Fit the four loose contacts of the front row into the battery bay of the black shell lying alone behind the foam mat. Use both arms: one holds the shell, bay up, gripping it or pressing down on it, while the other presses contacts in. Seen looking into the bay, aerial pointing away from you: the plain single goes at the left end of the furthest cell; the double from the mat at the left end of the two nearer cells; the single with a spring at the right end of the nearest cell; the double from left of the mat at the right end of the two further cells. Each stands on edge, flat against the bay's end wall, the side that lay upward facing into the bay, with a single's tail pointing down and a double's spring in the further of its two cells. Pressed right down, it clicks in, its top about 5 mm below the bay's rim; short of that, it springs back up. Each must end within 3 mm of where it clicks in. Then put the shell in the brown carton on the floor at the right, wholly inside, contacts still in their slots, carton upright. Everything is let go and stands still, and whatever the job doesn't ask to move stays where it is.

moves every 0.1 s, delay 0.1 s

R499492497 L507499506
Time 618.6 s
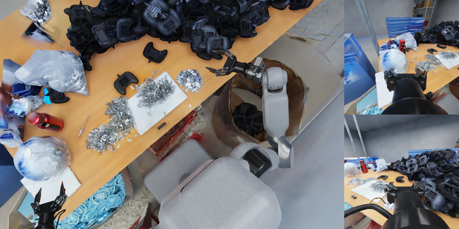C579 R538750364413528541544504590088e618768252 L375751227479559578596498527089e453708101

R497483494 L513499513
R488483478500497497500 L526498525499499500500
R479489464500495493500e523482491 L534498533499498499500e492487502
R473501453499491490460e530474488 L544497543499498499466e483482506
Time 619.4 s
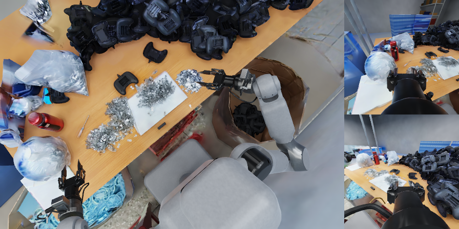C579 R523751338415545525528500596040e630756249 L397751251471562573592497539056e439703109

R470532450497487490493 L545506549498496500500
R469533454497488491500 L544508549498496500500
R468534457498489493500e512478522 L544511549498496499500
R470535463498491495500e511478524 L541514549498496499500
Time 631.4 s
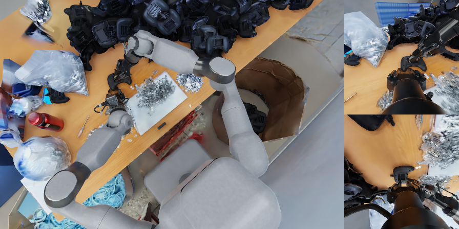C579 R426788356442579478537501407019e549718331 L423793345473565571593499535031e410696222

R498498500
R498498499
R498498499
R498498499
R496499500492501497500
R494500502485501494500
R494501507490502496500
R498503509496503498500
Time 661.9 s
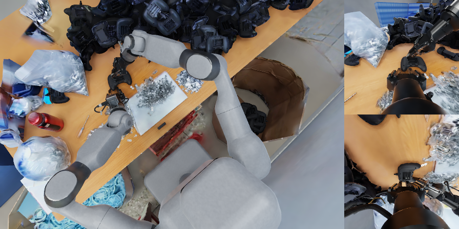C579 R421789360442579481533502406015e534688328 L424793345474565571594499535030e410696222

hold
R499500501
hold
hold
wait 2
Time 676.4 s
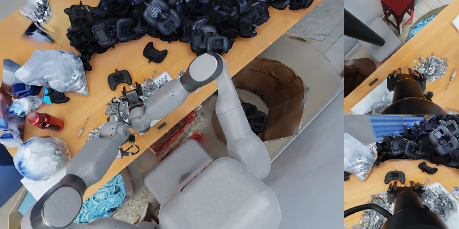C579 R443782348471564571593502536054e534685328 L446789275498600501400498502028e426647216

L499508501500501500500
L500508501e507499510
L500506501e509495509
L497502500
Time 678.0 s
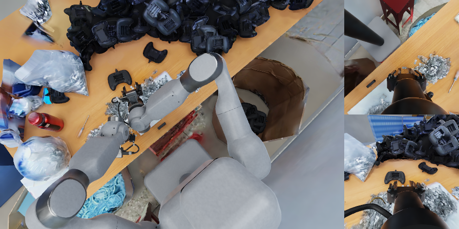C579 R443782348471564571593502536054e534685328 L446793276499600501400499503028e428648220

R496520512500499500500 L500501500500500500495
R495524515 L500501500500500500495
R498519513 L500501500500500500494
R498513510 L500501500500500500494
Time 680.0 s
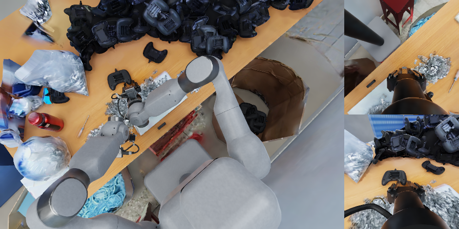C579 R439791355470564571593502537033e532691328 L446793276499600501400499503020e428647220

R501502500
R501502499
R501502499
R502502500
R502502500
R501502500
R501502500
R502502499
R502502499
R501502500
hold
R502502500
R502502500
R501502500
R501502500
R501502499
R502502500
R502502500
R501502500
R501502500
R502502500
R502502500
R501502500
R501502500
R501502499
R502502500
R502502500
R501502500
R499499502499496499490 L500499500500490500500
R497497503499493500490 L500498500500481500500
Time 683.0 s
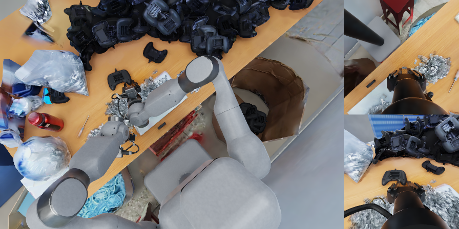C579 R439791355469564570592502539033e533691328 L446793276499600501400499499019e428647220

R497497506500488500490 L499497499500477501500
R496499506501482500490 L498497499500473501500e497500496
R497499508500479500490 L499497499500470500500e491505492
R496500507500477499490 L503497500500468499500
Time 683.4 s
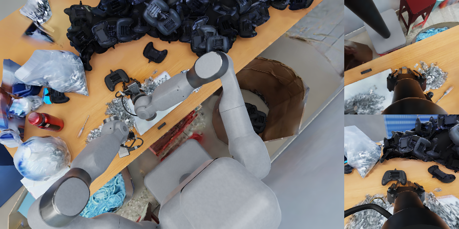C579 R436789356457564564584503554032e540689331 L445792276497600501405497468019e430646221

R497499508500478500490e536499507 L502498499500467499500
R497501508500479500490e534503506 L500498500500465500500e488508492
R498503509500484500490 L499498499500463501500e482513489
R498503508500487500490 L505499500500462499500
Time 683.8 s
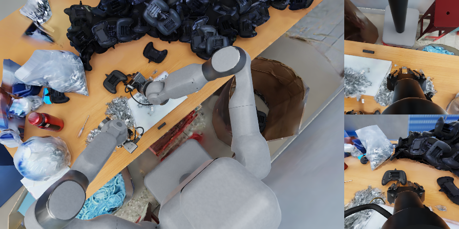C579 R433789356436564543558503582032e555687334 L444791275497600500440498420019e427647219

R498504507500491500490 L504500499500462499500
R499504510501495500490 L502500500500462499500
R500504505 L502499500500462499500e485514490
R502503502 L502499501501462500500e485514490
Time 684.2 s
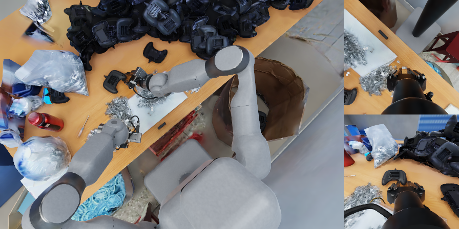C579 R431790358431564535547503588032e557687334 L445792274498600498494498400019e423651216

R502503500 L504500501501462499500
R502502500 L503500501501464499500
R501502500 L502500501501466499500e498502499
R501502500 L503501501500467499500e518481512
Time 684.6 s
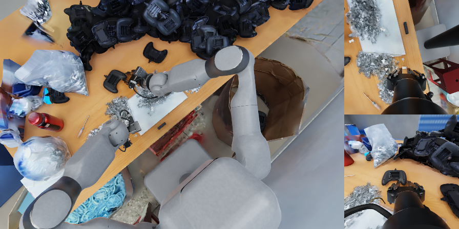C579 R431791358431564535547502588032e557687334 L446792274500600498550498413019e418656214

R502502500 L498501500500470501500
R502502500 L493500501500473502500
R501502500 L496501499500476501500e518485511
R501502500 L497501501500478501500e517487511
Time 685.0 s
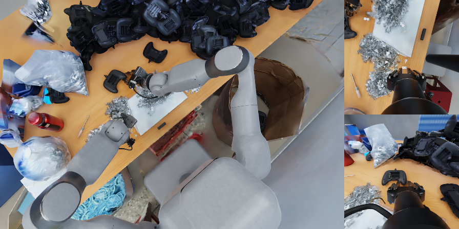C579 R431791358431564535547502588032e557687334 L447793274502600498582497444019e424651218

R502502500 L496500500500488501500
R502502500 L497500499
R501502499
R501502499
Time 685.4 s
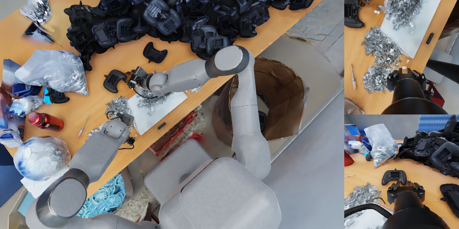C579 R431791358431564535547502588032e557687334 L447793275502600498590498456019e427648220

R502502500
R502502500
R501502500
R501502500
R502502499
R502502500
R501502500
R501502500
R502502500
R502502500
R501502499
R501502499
R502502500
R502502500
R501502500
R501502500
R502502500
R502502500
R501502499
R501502499
R502502500
R502502500 L500499500500500500514
R501502500 L500498500500500500509
R501502500 L499495500504500499505e513485499
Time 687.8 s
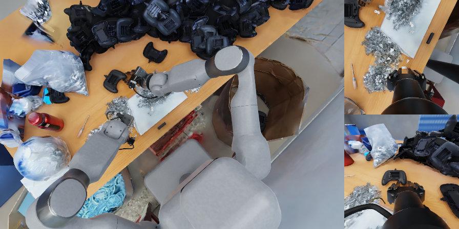C579 R431791358431564535547502588032e557687334 L447793274501600498590498456025e428647219

R502502500 L499492500507500497500e512481490
R502502500 L496493497514500494500
R501502499 L497496499521500490500
R501502499 L500498494525499487500
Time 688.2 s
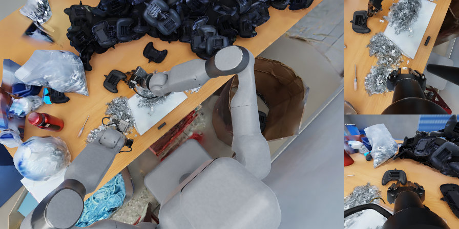C579 R431791358431564535547502588032e557687334 L446791276508598515589499455028e426644211

R502502500 L501498495528499486500
R502502500 L501501492526499486500
R501502500 L501503493524499486500
R501502500 L499504494519499488500
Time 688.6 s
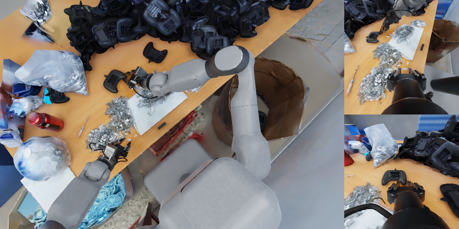C579 R431791358431564535547502588032e557687334 L446789276525584549589500454028e413653186

R502502500 L497505494515499491500
R502502500 L496504499512499495500
R501502499 L496507498507499496500e493523485
R501502499 L498504500503499498500e496513491
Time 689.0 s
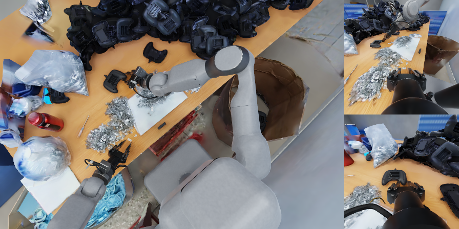C579 R431791358431564535547502588032e557687334 L447791274535564568589499455028e406667172

R502502500 L497501501
R502502500 L499498502
R501502500
R501502500
R502502500 L499499502
R502502500 L499499502
R501502499
R501502499
R502502500
R502502500
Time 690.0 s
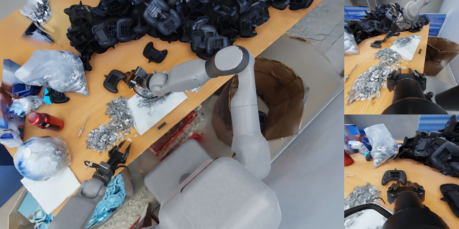C579 R431791358431564535547502588032e557687334 L446791274535563569589499455028e405670170

R501502500
R501502500
R502502500
R502502500
R501502499
R501502499
R502502500
R502502500
R501502500
R501502500
R502502500
R502502500
R501502499
R501502499
R502502500 L499501499
R502502500 L499503498501501500500
R501502500 L500503499
R501502500 L500502500
R502502500 L501501501
R502502500 L501501502
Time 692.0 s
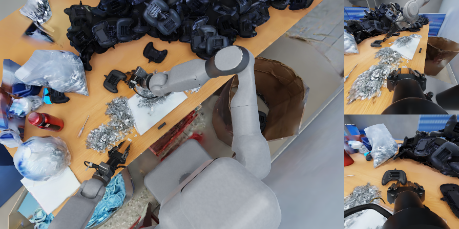C579 R431791358431564535547502588032e557687334 L446793274536563569589499455028e405671171

R501502499 L502501502
R501502499 L501502501
R502502500 L500500500
R502502500 L500500500
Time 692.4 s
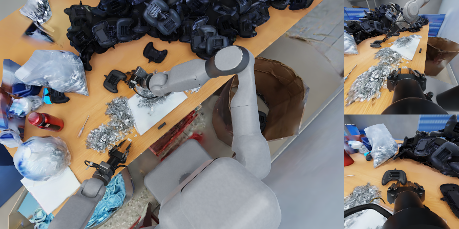C579 R431791358431564535547502588032e557687334 L446793275536562570589500455028e405671171

R501502500
R501502500
R501502500 L501499501
R502502500 L502498501
R502502500 L502500501
R501502499 L502502501
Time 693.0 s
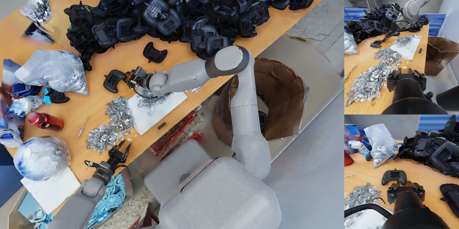C579 R432791358431564535547502588032e557687334 L446793275536562570589499455028e405671172

R501502499 L502502500
R501502499 L501502499
R501502499 L501501499499499500495
R501502500 L500501499499499500495
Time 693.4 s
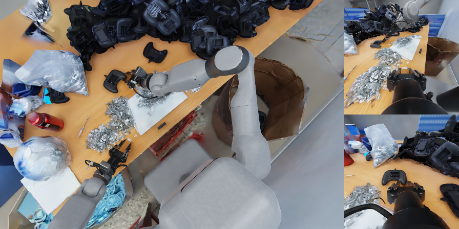C579 R431791358431564535547502588032e557687334 L447793275536562570589500455028e404672172

R501501500 L500501499499500500494
R501501499 L500501499499500500494
R501502499 L501501499500500500494
L501501498500501500494
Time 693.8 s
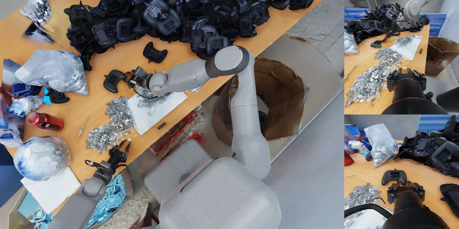C579 R431791358431564535547502588032e557687334 L446793275535562570590499456021e405671172

L501501498
hold
hold
L501501499500500500507
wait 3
L500492501
L499483502
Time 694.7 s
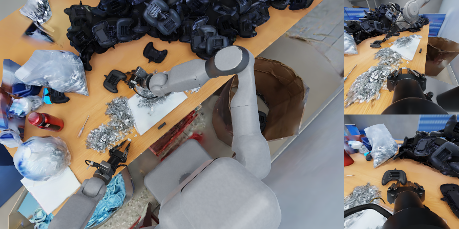C579 R431791358431564535547502588032e557687334 L447793275535562570589500455019e405671172

L497473511503509508500
L495469518506516516500
L492472523509520521500
L493477523510522523500
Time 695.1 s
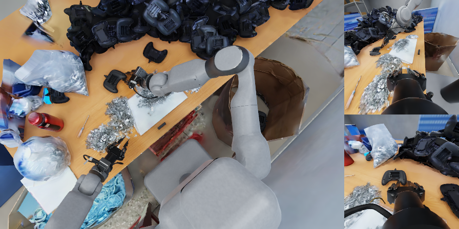C579 R431791358431564535547502588032e557687334 L445784279537565567580515442019e407664173

L492482524510523523500e505488514
L492484524510523522500e504491514
L492486524510523522500
L493488523510523522500
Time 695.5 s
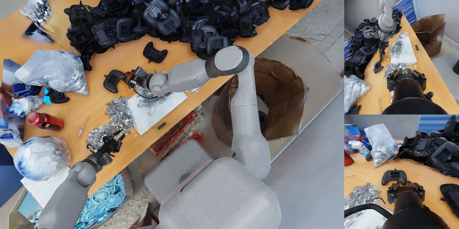C579 R431791358431564535547502588032e557687334 L442778287537568563545546424019e410658179

L493488524511523521500
L493489524511523521500
L493491524510523521500
L494492523510524521500
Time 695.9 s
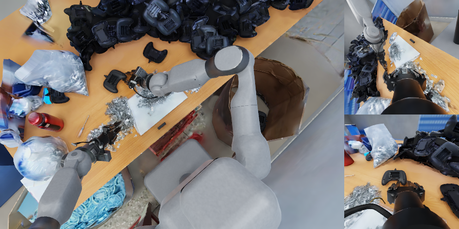C579 R431791358431564535547502588032e557687334 L439775296536571561499565424019e412655188

L493493524510524521500e500503514
L493494524510523521500e499505513
L494493525511523520500
L495494525511524520500
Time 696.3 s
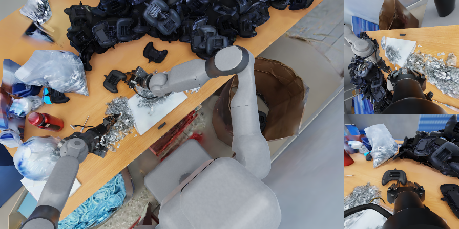C579 R431791358431564535547502588032e557687334 L436773304535573559458568440019e412655193

L494495525510524520500
L493496526510524520500
L493496527510524520500
L492497527510523521500
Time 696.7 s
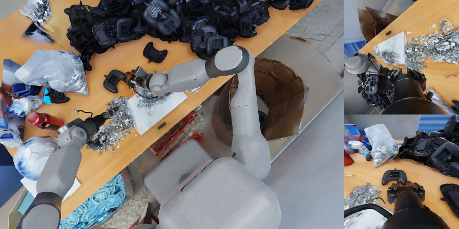C579 R431791358431564535547502588032e557687334 L434772314534575557419554477019e414656203

L492497529510523521500
L493497529510524520500
L492499532510524521500e508505525
L491500533510523521500
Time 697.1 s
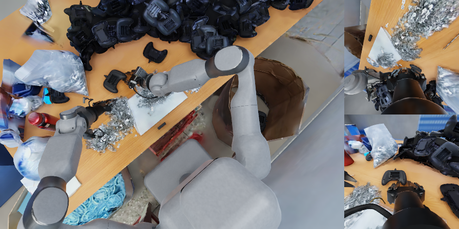C579 R431791358431564535547502588032e557687334 L431771326530577556405526517019e418656214

L492502540509522521500
L489505545509522522500
L489511549507513516500
L487517550505503510500e504533531
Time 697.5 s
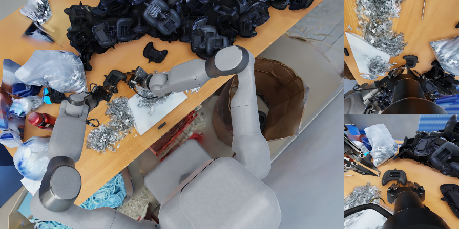C579 R431791358431564535547502588032e557687334 L428773342525578558412493548019e423661227

L492520541503500506500e499536523
L498519533503498502500
L500516522
L502514512
